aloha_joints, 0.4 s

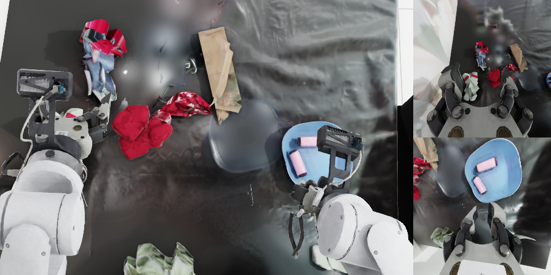R joints -72 -51 59 -115 -43 50 67, 396 -179 69, 41 16 -90, -16 -96 -24, 23. L joints 81 -87 -80 -123 93 11 -65, 490 202 219, 84 2 -55, 2 -100 0, 83. Camera 224 -12 1129, 23 1 -97, 6 -100 0
[1.421, -1.525, -1.395, -2.140, 1.615, 0.191, -1.130, 0.69, -1.249, -0.891, 1.029, -2.010, -0.748, 0.881, 1.168, 0.19]

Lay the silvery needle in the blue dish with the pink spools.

[1.421, -1.525, -1.395, -2.140, 1.615, 0.191, -1.130, 0.70, -0.978, -1.038, 0.645, -1.901, -1.052, 0.816, 1.416, 0.16]
